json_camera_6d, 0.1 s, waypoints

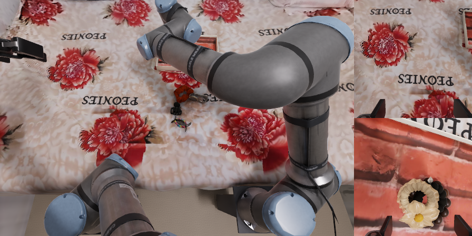R 31 -354 893, 23 15 96, 95 -23 -20, 81. L -374 -149 437, -2 -8 100, 100 -2 2, 88. Camera 763, 0 -39 -92
{"right": {"position": [0.031, -0.354, 0.893], "rotation": [-0.188, -0.963, 0.195, 0.954, -0.226, -0.196], "gripper": 0.081}, "left": {"position": [-0.374, -0.149, 0.437], "rotation": [-0.019, -0.996, -0.085, 1.000, -0.020, 0.018], "gripper": 0.088}}

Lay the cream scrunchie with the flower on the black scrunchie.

{"right": {"position": [0.029, -0.352, 0.893], "rotation": [-0.231, -0.960, 0.159, 0.936, -0.264, -0.232], "gripper": 0.081}, "left": {"position": [-0.374, -0.149, 0.437], "rotation": [-0.019, -0.996, -0.085, 1.000, -0.020, 0.018], "gripper": 0.088}}
